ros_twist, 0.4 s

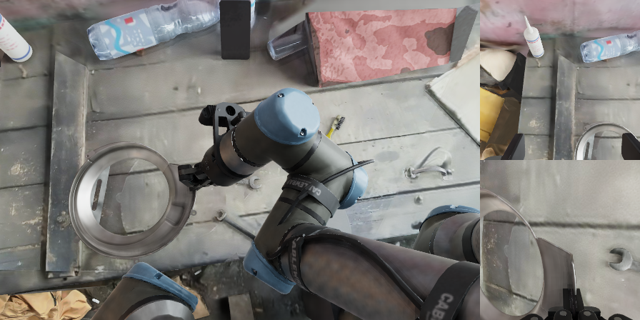R 314 60 73, 0 51 -86, 1 -86 -51, 3. L 374 320 443, 50 4 -87, 1 -100 -4, 88. Camera 140 -1 753, 30 -5 -95, -15 -99 0

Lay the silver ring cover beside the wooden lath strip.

right_twist: {linear: {x: 0.001, y: -0.002, z: -0.001}, angular: {x: 0.01, y: 0.00, z: -0.01}}
right_gripper: {position: 0.000}
left_twist: {linear: {x: 0.000, y: 0.000, z: 0.000}, angular: {x: 0.00, y: 0.00, z: 0.00}}
left_gripper: {position: 0.088}
